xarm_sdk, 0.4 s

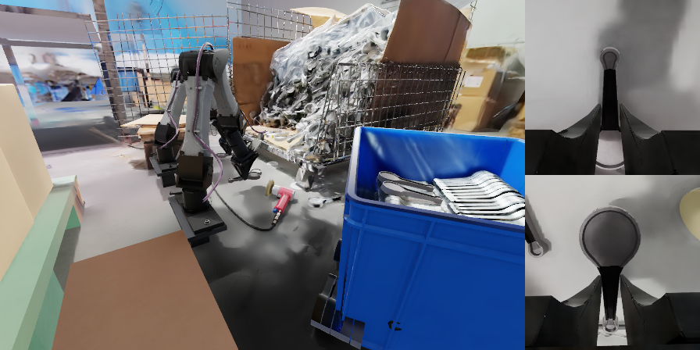R 261 10 62, 43 -1 -90, 1 -100 2, 20. L 366 413 36, 45 2 -89, 11 -99 3, 20. Camera -128 -780 438, 47 79 -39, 86 -51 0
right.set_servo_cartesian([261.4, 9.5, 62.1, 178.6, -25.5, 1.2])
right.set_gripper_position(197)
left.set_servo_cartesian([365.9, 413.0, 35.9, 177.9, -26.6, 7.1])
left.set_gripper_position(197)

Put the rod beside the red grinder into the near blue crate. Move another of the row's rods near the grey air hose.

right.set_servo_cartesian([277.3, -65.4, 177.5, 178.9, -27.6, -10.7])
right.set_gripper_position(0)
left.set_servo_cartesian([372.9, 325.2, 94.9, 179.9, -30.8, 4.7])
left.set_gripper_position(0)
